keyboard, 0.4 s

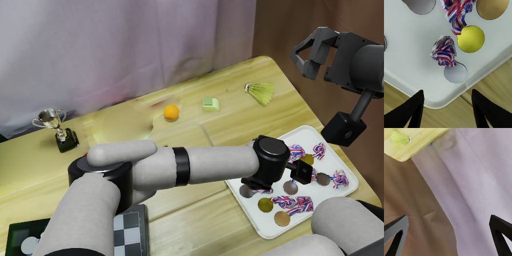R 198 376 367, -34 61 71, -90 -43 -6, 89. L 157 746 340, 1 100 3, -31 3 -95, 53. Camera 825, 0 84 54, 100 0 0

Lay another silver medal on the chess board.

L> d17 f13 w5
